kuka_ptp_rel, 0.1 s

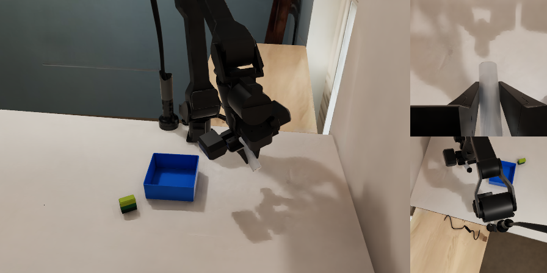R joints 24 74 50 -62 -15 -4, 173 127 81, -5 26 -96, 48 -84 -25, 17. Camera 823 89 581, -82 -7 -57, -9 100 0

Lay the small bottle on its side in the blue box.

PTP_REL {A1 -6.57, A2 -2.26, A3 -1.50, A4 2.27, A5 0.11, A6 -1.58}
GRIP(0.0)
